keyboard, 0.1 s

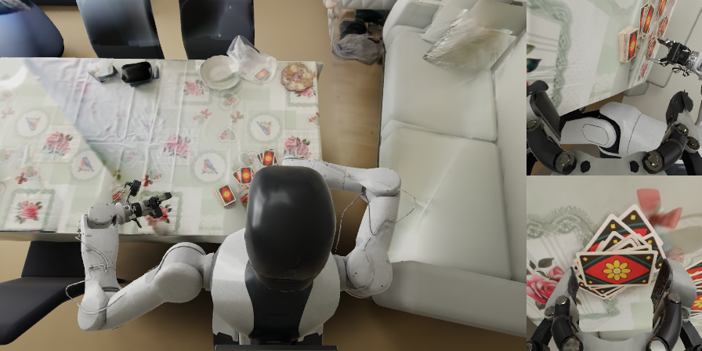R 88 1206 376, -10 99 2, 14 0 99, 88. L -387 1113 291, 72 58 39, 51 -82 27, 120. Camera 1228, 0 94 35, 100 0 0

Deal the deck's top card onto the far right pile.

R> r4 x1
